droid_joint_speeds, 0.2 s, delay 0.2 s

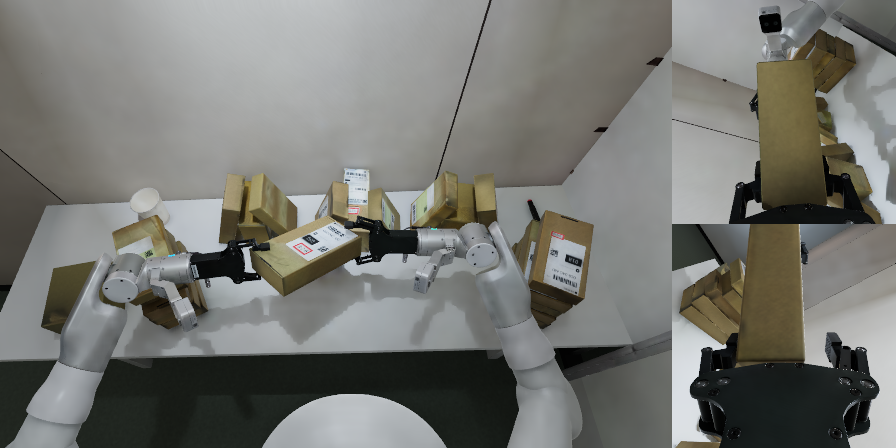R joints 47 29 -32 -82 18 -35 60, 470 4 325, 2 100 0, 48 -1 88, 70. L joints -46 74 40 -95 -40 -43 -54, 419 179 346, 19 -97 -12, -48 1 -88, 48. Camera 105 -3 1030, 50 5 -87, 2 -100 -4

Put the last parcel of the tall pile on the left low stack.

[0.02, 0.30, -0.06, 0.06, 0.31, -0.17, 0.08, 0.01, 0.00, 0.01, 0.00, 0.01, 0.00, -0.02, -0.01, 0.96]
